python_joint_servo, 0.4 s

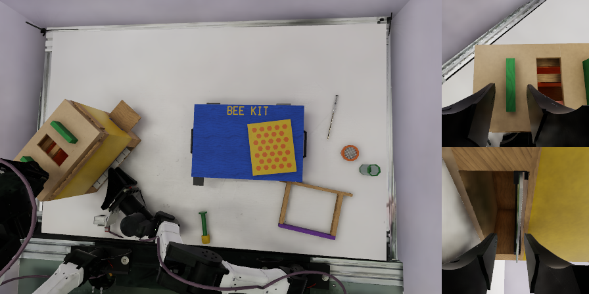R joints 74 147 83 62 24 -90, 277 256 48, 65 76 -3, 2 3 100, 35. L joints -16 71 80 -63 -51 -47, 288 348 295, 56 66 -50, 76 -64 0, 40. Camera 327 -194 896, 5 13 -99, 4 -99 -13
right.servo_j([1.298, 2.569, 1.454, 1.084, 0.411, -1.566])
right.gripper.move(0.035)
left.servo_j([-0.273, 1.241, 1.400, -1.095, -0.888, -0.824])
left.gripper.move(0.040)

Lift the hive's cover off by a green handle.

right.servo_j([1.299, 2.544, 1.446, 1.096, 0.419, -1.568])
